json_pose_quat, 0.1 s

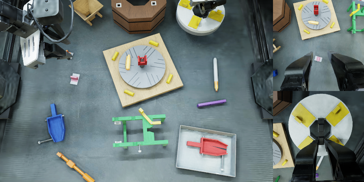R 221 -212 125, 16 4 -99, 31 -95 1, 12. L 45 169 204, 9 -57 -82, -99 -15 0, 32. Camera -247 -8 722, 33 1 -94, 0 -100 0
{"right": {"position": [0.221, -0.212, 0.125], "rotation": [0.008, -0.984, -0.154, -0.084], "gripper": 0.012}, "left": {"position": [0.045, 0.169, 0.204], "rotation": [0.199, 0.723, -0.620, 0.230], "gripper": 0.032}}

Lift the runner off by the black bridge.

{"right": {"position": [0.237, -0.233, 0.109], "rotation": [0.013, -0.983, -0.164, -0.087], "gripper": 0.000}, "left": {"position": [0.046, 0.168, 0.201], "rotation": [0.197, 0.726, -0.619, 0.227]}}
